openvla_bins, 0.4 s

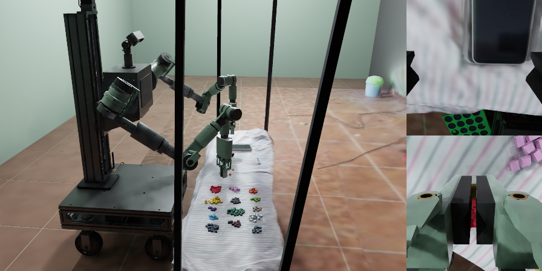R 101 191 1796, 0 94 35, 52 30 -80, 3. L 179 -22 2276, 1 94 34, -2 34 -94, 75. Camera 859, 0 -94 -34

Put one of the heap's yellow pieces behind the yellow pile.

131 165 44 127 226 164 0 128 128 128 128 128 128 255
